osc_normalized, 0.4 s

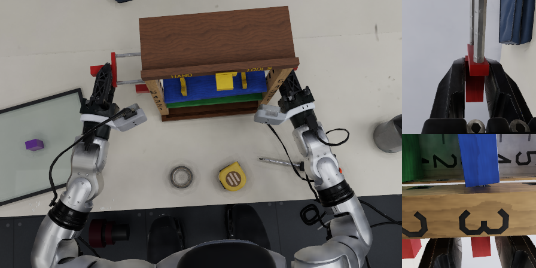R 383 -160 135, 96 26 -1, 1 0 100, 30. L 381 182 200, 98 -22 0, 0 0 -100, 16. Camera 138 26 831, 17 -1 -99, -8 -100 0

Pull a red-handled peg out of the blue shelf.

[0.000, 0.000, 0.000, 0.000, 0.000, 0.000, 0.30, -0.006, -0.016, 0.000, 0.000, 0.000, 0.000, 1.00]
